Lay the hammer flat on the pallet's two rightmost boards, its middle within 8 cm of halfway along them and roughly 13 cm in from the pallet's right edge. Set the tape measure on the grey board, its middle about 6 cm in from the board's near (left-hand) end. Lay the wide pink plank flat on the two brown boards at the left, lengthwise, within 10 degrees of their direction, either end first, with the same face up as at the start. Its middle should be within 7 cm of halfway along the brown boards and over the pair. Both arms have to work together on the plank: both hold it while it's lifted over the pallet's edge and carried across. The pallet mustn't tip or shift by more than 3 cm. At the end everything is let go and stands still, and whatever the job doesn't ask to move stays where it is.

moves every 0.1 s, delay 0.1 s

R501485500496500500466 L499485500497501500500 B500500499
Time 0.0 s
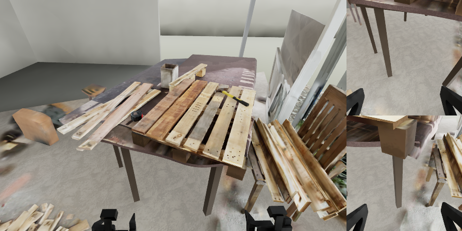C535 R576660327500536593600498501090e574647168 L453662323500540592600498501089e461647165 E500536

R499470500493500501466 L499466501494502501500
R500450503492500501479 L498448503492503501500
R500442505491500501500 L497438506492504502500
R499441505491500501500 L497438505491504502500
R498461505496499501500 L499457506497503501500
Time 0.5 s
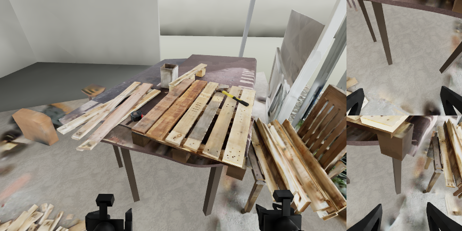C535 R577644326500551586600498501054e577650175 L452647322502554584600498498089e455649172 E500536

R501462501491498499500e650476548 L498458501492504503500e338467548
R501452499487498499500e668461570 L498448498487506504500e318448570
R501435499484498499500e670441587 L498431498484507504500e314425587
R501432497481498498500e652431583 L498425498482508505500e318405591
R503433494481496497500e636421575 L497425495480508507500e331393589
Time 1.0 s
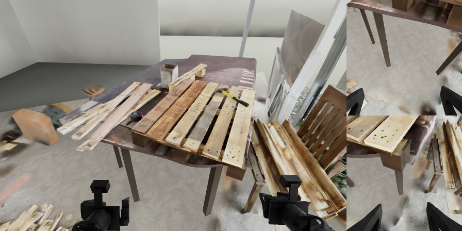C535 R575631326501553585600502497054e596645183 L449634325506555583600496496089e426644180 E500536

R503448492480497496500e612425562 L497441492480507507500e343386577
R504456491482495496500e596426552 L496448491479507508500e357385574
R503470491482497494500e571434539 L495464489480506508500e370384563
R504473492485497495500e557438531 L493466489480506508500e383385560
R502481495487499496500e533449519 L492478489482505508500e395386551
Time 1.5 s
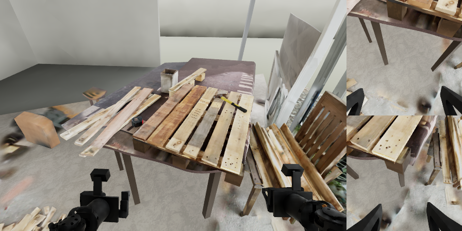C536 R575628324499564577600502499054e619640194 L450630324510561579600495491089e401637191 E500536

R503478498493498498500e520455511 L490478490483504508500e407388549
R500484500494501499500 L489487491485503507500e419393540
R499480500496499500500 L488485492485503507500e430397539
R498485499495501499500 L487492494488501506500e441404532
R499480499496499500500 L488486496489501506500e451411531
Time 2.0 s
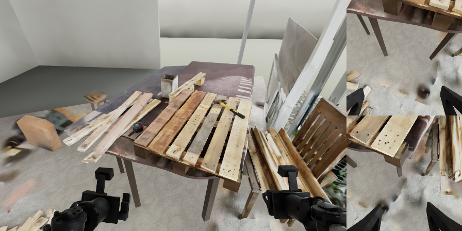C535 R580633330499571570600499503054e634634206 L454633327510570571599497489089e386622204 E500536

R498484499495501500500 L489490498492501505500e463421523
R498481499496500501500 L491481500494501504500e472429522
R498485500495502499500 L492482502497501503500e482442513
R498480499496499501500 L495473504498501501500
R497484499495501500500 L500479501
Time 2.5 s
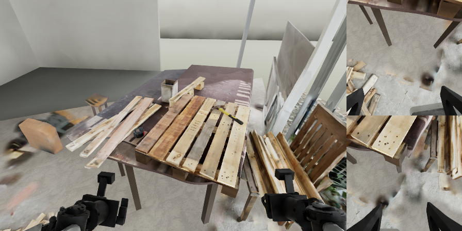C536 R580643325499575566600500502054e632637201 L449644323508577563599501487089e371609210 E500536

R499479500497499501500 L501476499496501500500e493455511
R499483501495502499500 L501481500e493455510
R497480499496499501500 L497472503498501501500
R497484500495501499500 L495475506
R499479500497499500500 L500475501497501500500e496460509
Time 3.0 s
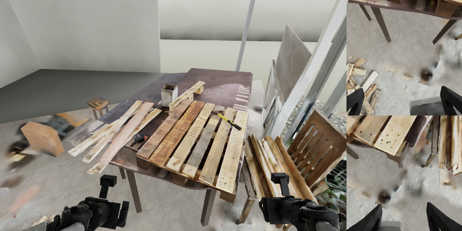C534 R580644329498579562600500502055e633632205 L450645327509581559599500485089e370601218 E500536

R500483501495502499500 L502482499497501500500e496460508
R498488500496502499500 L499483503
R497494500497501499500 L497486505
R495495499e499498501 L500493499e499495501
R497496500e501504501 L503496498e498502501
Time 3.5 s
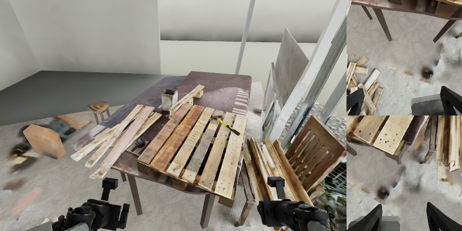C536 R583654327500581558600499501055e633636204 L450654326508582557599501484089e370603218 E500536

R498498500e502507501 L504497498e498505502
R497499500e503510501 L502499499e497506502
R497500500e503511501 Le497507502
Re503510501 Le497507502
Re504510501 Le497507502
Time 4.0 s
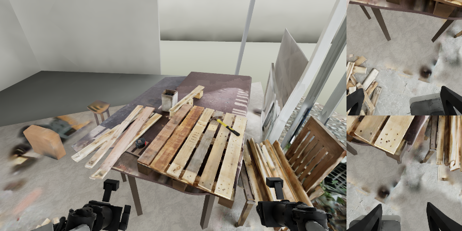C535 R581655327500582558600499502055e633636204 L451656324509582556599500485089e371605216 E500536

Re504509500 Le497507502
Re504509500 Le497507502
Re504509500 Le497507502
Re504509500 Le497506502
Re505509500 Le496506502
Re505509500 Le497506502
Re505509500 Le496506502
Re505509500 Le496506502
Re505509500 Le497506502
Re505509500 Le497506502
Re505509500 Le497506502
Re505509500 Le497506502
Re505509500 Le497506502
Re505509500 Le497506502
B505501502
B510503503
B514504505
B518506505
B519506506
B520507506
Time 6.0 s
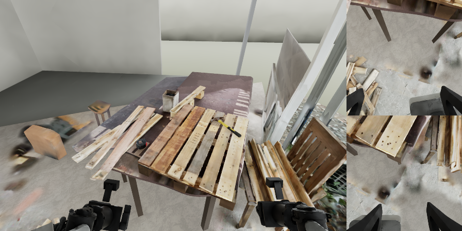C535 R582657327500582558600499501055e632638204 L451657326509582556599500484089e371606218 E500536

B520507506
B520507505
B519507505
B519507506
B519507506
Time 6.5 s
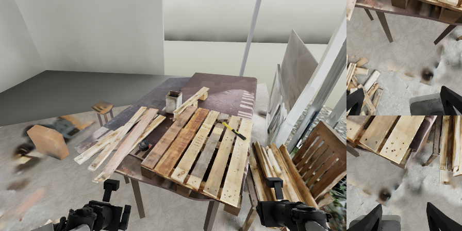C535 R583655326500582558600499501055e634636203 L452656324509582556599500484089e372604216 E500536

B519507506
B520506506
B520506506
B520506506
B519507506
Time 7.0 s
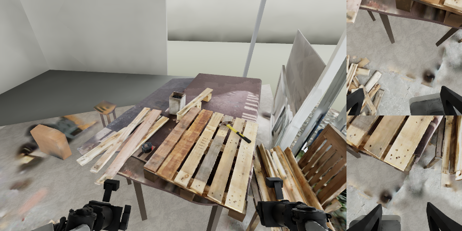C535 R580654329500582558600499501055e630635205 L449654328509582556599500484089e368603220 E500536

B519507505
B519507505
B519507506
B520507506
B520507506
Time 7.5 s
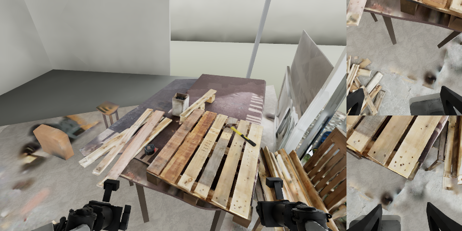C535 R579654330500582558600499501055e630635207 L449655329509582556599500484089e368603221 E500536

B520506506
B520506506
B519506506
B519507506
B519507505
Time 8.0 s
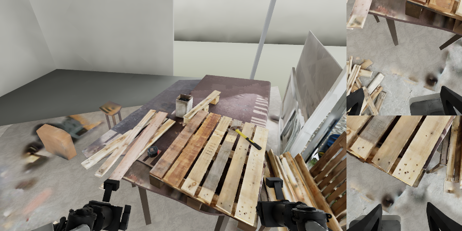C535 R581654325501582558600499500055e632635201 L451654324509582556599500483089e370603216 E500536

B519507505
B520507506
B520506506
B520506506
B520506506
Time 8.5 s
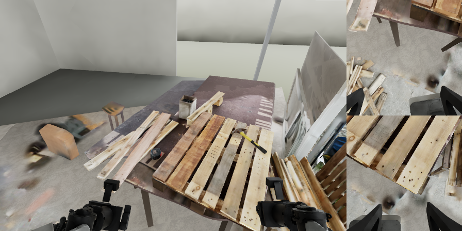C536 R580656328500582558600499501055e631637204 L450657326509582556599500484089e369605218 E500536

B519507506
B519507506
B519507505
B519507505
B520506506
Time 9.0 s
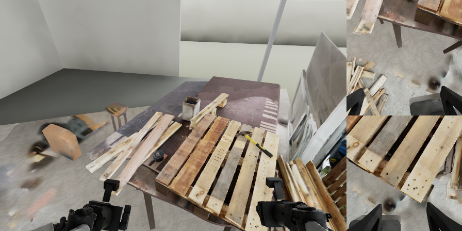C535 R579656326500582558600499501055e630637203 L449656325509582556599500484089e368605217 E500536

B520506506
B520506506
B520507506
B519507506
B519507506
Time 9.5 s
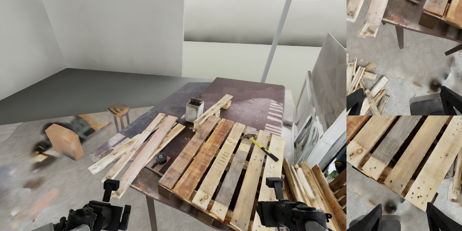C534 R578650329500582558600499502055e630631207 L448650327509582557599500485089e368599218 E500536

B519507506
B519506505
B520506505
B520506505
B520507506
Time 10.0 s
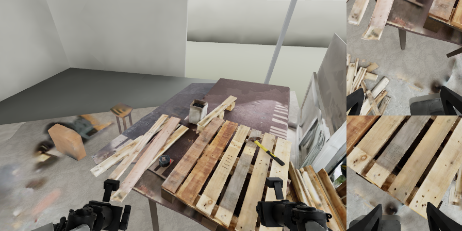C535 R578658326500582558600499501055e629639203 L447658323509582556599500484089e367607215 E500536

B520507506
B519507506
B519506506
B519506506
B519506506
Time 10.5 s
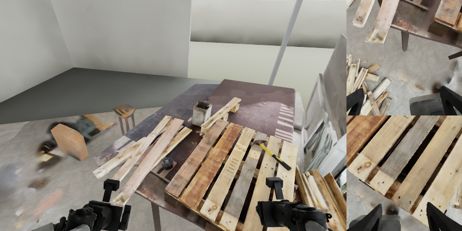C536 R581657326500582558600499501055e632638203 L450658324509582556599500484089e370606216 E500536

B520507506
B520507506
B520507506
B520506506
B519506505
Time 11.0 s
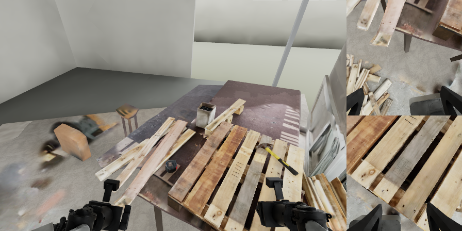C535 R580656327500582558600499501055e632637204 L450657325509582556599500484089e370605217 E500536

B519506505
B519506506
B520507506
B520507506
B520507506
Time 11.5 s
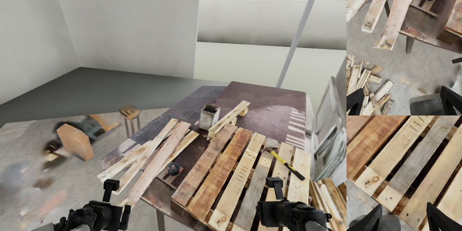C535 R579655329500582558600499501055e630636206 L449655327509582556599500484089e368604219 E500536

B520507506
B519506505
B519506506
B519506506
B520506506
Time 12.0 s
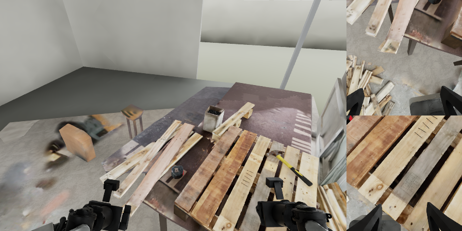C535 R580659329500582558600499501055e631640206 L449659327509582556599500484089e369608219 E500536

B520507506
B520507506
B520507505
B520506505
B519506506
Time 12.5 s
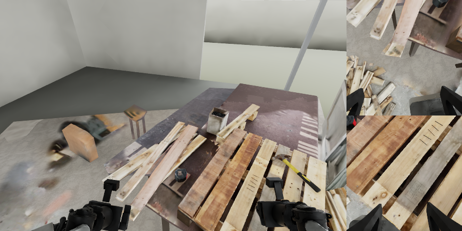C535 R579654327500582558600499501055e630635204 L449654325509582556599500484089e368603217 E500536

B519506506
B519506506
B520506506
B520506506
B520507506
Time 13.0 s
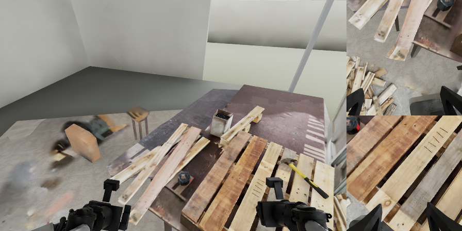C535 R579655327500582558600499501055e630636203 L449656325509582556599500484089e368604218 E500536

B520507505
B520507505
B520506506
B519506506
B519506506
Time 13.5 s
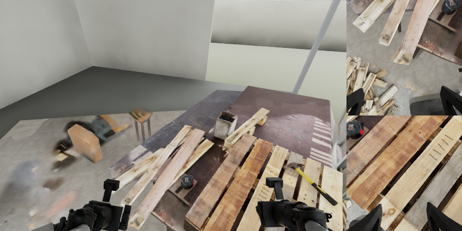C534 R580657331501582558600499500055e630638208 L450657331510582556599500483089e368606224 E500536

B519506506
B519506505
B520506506
B520506506
B520507506
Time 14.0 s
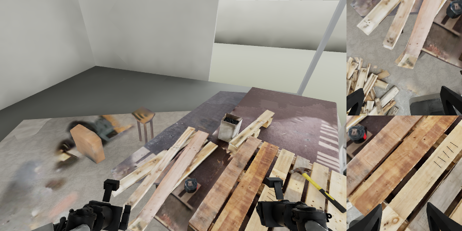C535 R581655334499582558600499502055e633636212 L450655331508582557599500485089e371604222 E500536

B520507506
B520507506
B520506506
B520506506
B519506505
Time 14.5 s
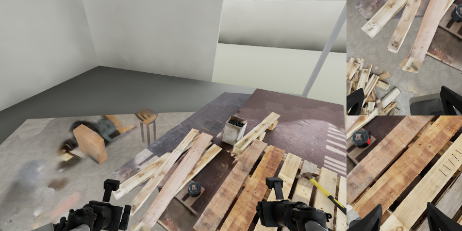C535 R576652325502582558600499499055e624633201 L446652327510582556598500482089e363601221 E500536

B519506505
B519506506
B520506506
B520506506
B520506506
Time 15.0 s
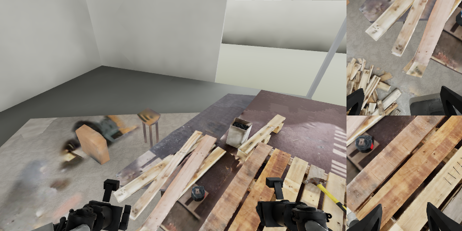C535 R581656328500582558600499502055e633637205 L451656326509582557599500485089e371605217 E500536

B520507506
B520507506
B520507506
B520506505
B519506505
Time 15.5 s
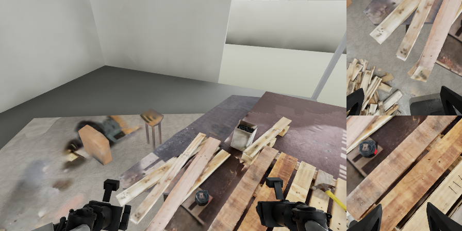C536 R579657326501582558600499500055e629638202 L449658325510582556599500483089e367606218 E500536

B519506506
B519506506
B519506506
B520506506
B520506506
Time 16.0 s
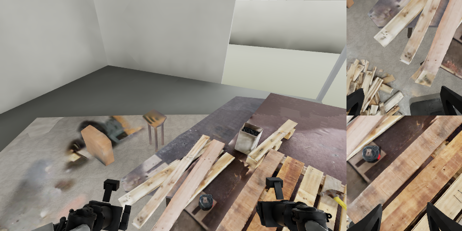C535 R581654328500582558600499501055e632635205 L450655326509582556599500484089e370603217 E500536

B520506506
B520506506
B520506505
B520506505
B520506505
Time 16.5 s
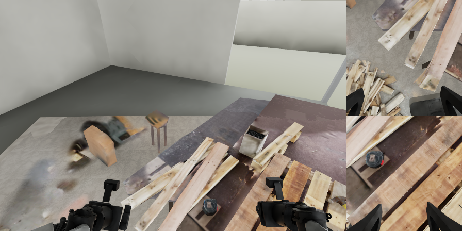C534 R579655326501582558600499500055e630636203 L449656326509582556599500483089e368605218 E500536

B519506506
B519506506
B519506506
B520506506
B520506506
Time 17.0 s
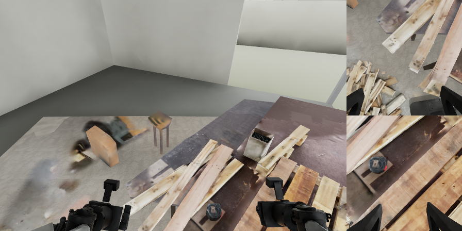C535 R580655326500582558600499502055e632636203 L450656324509582556599500485089e370604216 E500536

B520507506
B515505504
B510503502
B506502501
hold
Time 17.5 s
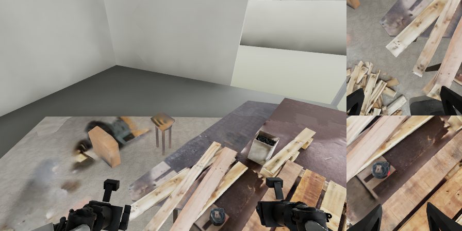C536 R580656324500582558600499501055e631637201 L450657323509582556599500484089e369605215 E498538

hold
E289622
E289622
E325580
E396519
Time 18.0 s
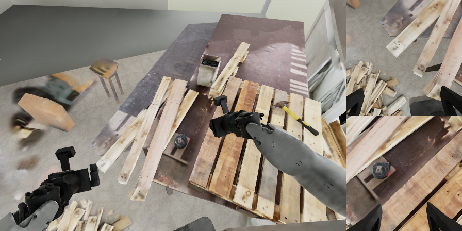C556 R541654340479582554593499537055e633635244 L420654292488582556598500521089e384603162 E477556

E466499
hold
hold
R510506509
R520513517
R530520523500500498500e539458527
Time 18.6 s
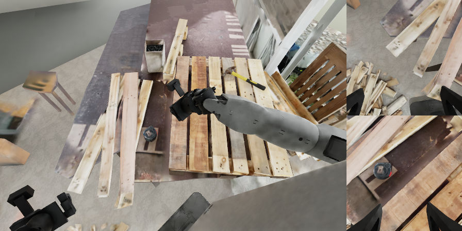C560 R504647348460581542573501569055e626625291 L408647259469582548584500554089e420595125 E458560

R531521522e540450533
R531521522499497498500e539446535
R534521527500498498500e536446531
R530519521e527454526
R529517522500499498500e523458522
